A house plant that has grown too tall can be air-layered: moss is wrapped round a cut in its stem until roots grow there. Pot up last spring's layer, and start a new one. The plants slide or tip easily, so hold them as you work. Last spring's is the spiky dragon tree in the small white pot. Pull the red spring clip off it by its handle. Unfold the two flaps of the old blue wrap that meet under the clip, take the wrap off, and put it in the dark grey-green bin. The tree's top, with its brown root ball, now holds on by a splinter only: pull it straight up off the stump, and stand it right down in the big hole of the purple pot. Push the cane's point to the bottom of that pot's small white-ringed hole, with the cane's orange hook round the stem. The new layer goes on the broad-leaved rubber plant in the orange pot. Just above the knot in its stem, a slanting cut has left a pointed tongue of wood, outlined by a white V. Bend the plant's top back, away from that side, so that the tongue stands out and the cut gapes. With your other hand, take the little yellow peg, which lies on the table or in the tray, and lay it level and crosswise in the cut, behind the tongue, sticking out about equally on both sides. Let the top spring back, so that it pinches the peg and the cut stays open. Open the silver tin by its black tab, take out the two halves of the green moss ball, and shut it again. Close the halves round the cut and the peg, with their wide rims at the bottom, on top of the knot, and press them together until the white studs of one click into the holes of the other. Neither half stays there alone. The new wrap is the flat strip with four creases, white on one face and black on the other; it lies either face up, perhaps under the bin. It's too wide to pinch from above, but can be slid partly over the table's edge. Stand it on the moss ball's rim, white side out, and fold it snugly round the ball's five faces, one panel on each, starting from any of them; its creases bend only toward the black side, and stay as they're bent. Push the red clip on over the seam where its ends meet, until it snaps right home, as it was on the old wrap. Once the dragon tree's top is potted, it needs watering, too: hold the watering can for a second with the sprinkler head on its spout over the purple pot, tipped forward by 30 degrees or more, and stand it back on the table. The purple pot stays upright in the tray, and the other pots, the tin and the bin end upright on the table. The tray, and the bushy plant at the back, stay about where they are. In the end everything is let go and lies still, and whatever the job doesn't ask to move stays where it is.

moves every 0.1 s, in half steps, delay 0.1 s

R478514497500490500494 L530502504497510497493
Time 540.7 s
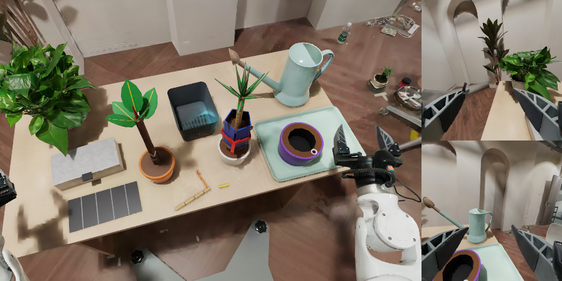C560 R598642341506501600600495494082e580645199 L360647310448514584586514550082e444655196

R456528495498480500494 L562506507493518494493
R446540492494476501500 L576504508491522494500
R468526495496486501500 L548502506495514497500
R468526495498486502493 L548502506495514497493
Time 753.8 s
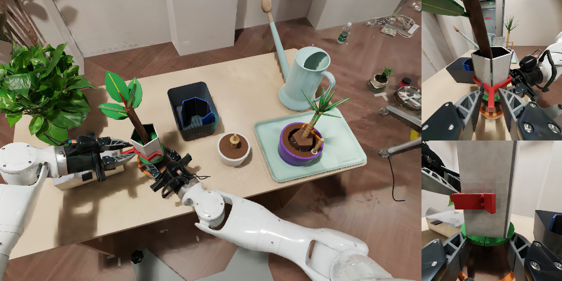C560 R457680342429509570570500572041e571652263 L447664335584541535539500408027e401625233

L456482486
R519498480 L456482486
R539494461 L449474479
R533498468 L456480486
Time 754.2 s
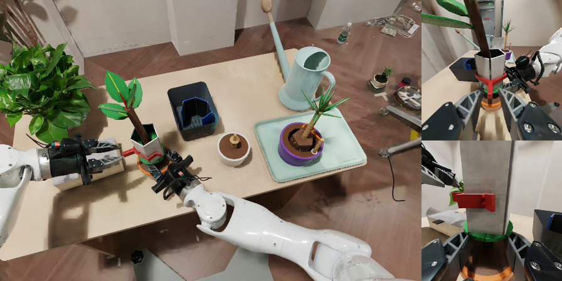C560 R460679339429509570570500571041e574652262 L438659331584541535539500408027e399622231

R529498469 L482492496
R531492470
R532494468 Le492486498
R518498481 Le492484498
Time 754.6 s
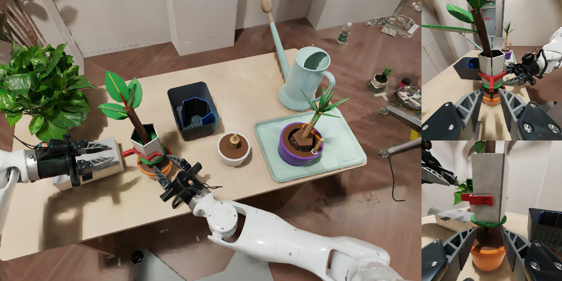C560 R466679333429509570570500572041e581651259 L436658330584540536539500408027e398620230

R514498485
R516494485
R516496483
R513496486
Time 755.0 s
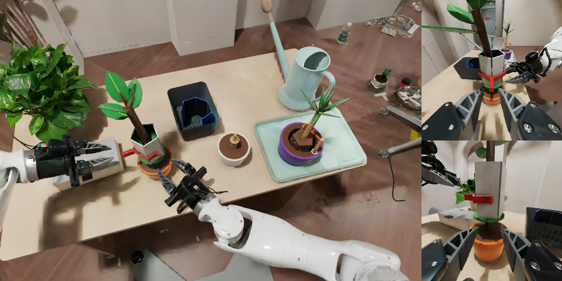C560 R469678330429509570570500572041e585650257 L435658330584541536539500408027e397619230

R513496488
R513496488
R511496488
R511496488
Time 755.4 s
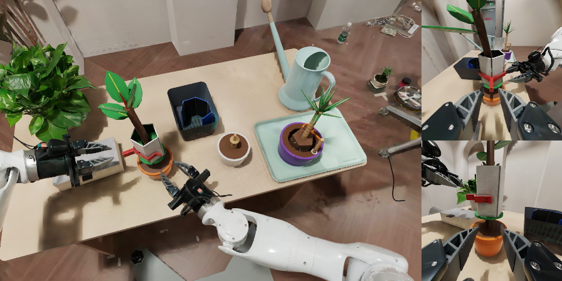C560 R471678328429509570570500572041e587649256 L435658330584541536539500408027e397619230

R506496493 Le494488501
R502498498 Le494488501
hold
hold
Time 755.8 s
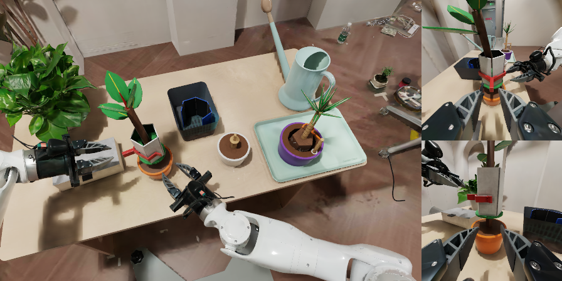C560 R472678327429509569570500572041e588649255 L435658330584541536539500408027e397618230

hold
hold
hold
hold
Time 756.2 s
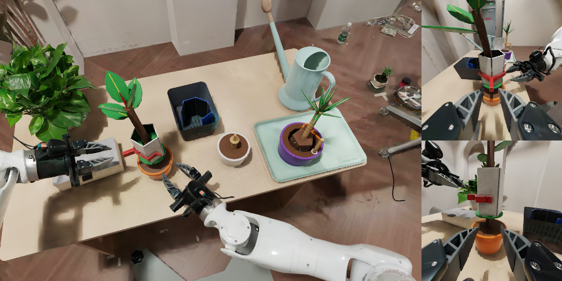C560 R472678327429509570570500572041e588649255 L435658330584541536539500408027e397618230

hold
hold
hold
hold
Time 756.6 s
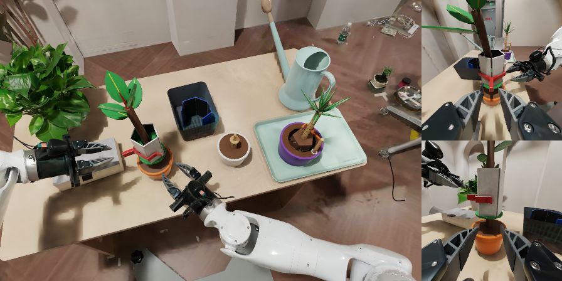C560 R472678327429509570570500572041e588649255 L435658330584541536539500408027e397617230

hold
hold
hold
hold
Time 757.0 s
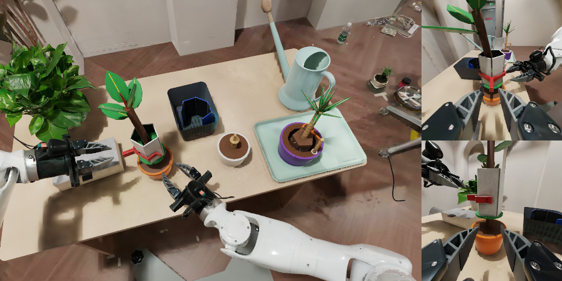C560 R472678327429509570570500572041e588649255 L435658330584541536539500408027e397617230

hold
hold
hold
hold
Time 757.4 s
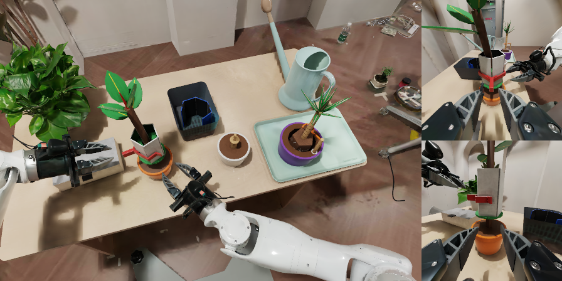C560 R472678327429509570570500572041e588649255 L435658330584541536539500408027e397617230

done
